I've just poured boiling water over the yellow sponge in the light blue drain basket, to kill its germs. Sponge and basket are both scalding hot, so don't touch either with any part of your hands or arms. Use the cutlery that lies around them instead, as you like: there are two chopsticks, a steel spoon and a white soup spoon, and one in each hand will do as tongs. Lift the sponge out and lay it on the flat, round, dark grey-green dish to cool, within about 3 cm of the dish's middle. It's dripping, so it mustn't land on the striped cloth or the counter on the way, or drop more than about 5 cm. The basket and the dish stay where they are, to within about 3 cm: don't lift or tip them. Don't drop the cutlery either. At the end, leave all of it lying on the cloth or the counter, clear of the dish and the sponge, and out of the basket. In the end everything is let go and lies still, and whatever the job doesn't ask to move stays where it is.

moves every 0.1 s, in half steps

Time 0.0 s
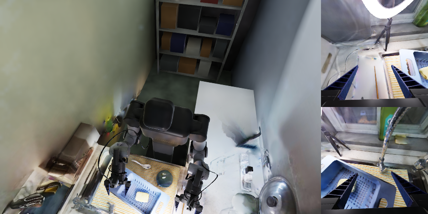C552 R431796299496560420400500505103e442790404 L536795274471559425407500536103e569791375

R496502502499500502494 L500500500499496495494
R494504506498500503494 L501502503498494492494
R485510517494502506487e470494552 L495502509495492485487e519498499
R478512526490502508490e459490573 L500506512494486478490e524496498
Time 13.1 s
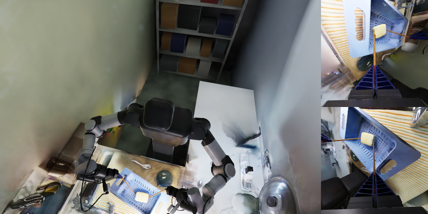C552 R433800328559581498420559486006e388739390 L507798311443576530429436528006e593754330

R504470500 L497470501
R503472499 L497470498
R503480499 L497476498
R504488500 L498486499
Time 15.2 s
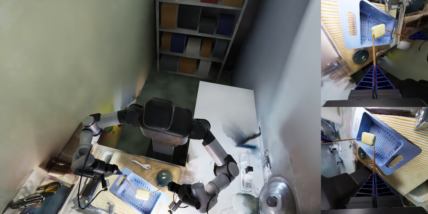C552 R437782330560580499421559487006e386731390 L509780312442576530429435528006e596746328

R527456518501500498495 L525458521e534464509
R534464525 L532466528e544464519
R545478534503498499495e493472517 L546482536
R551488539e493476519 L552492542
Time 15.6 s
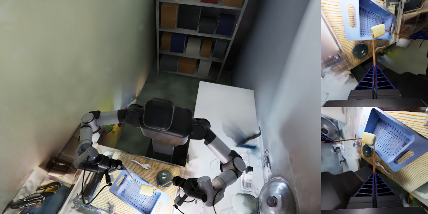C552 R445775336561580500421560487006e385727393 L517773319442576530429435529006e605740332

R555498541 L554500546
R554500543503498499495 L556502547499500502495
R537500528 L539502532
R538500530 L537504531
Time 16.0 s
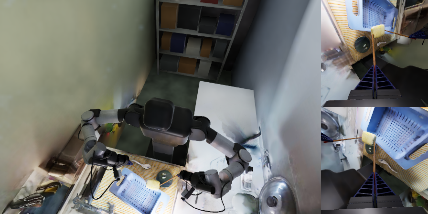C552 R454775343561579502421561487006e384725396 L527773327442576529430435529006e615737343

R549500536501502498495 L548502540
R538500530 L539504532
R537504528501500498495 L539506532
R547506535503500499495 L548508540
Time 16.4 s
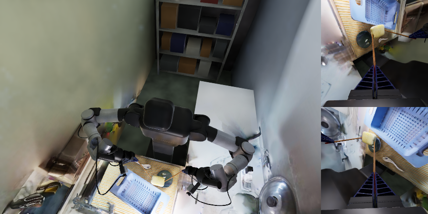C552 R463775350562579503422562489006e384724398 L535773334441576529430435529006e621734353

R532506524 L534508529
R527516518 L528518523
R532528521 L535530527499502502494
R533544526502498497495 L533548526
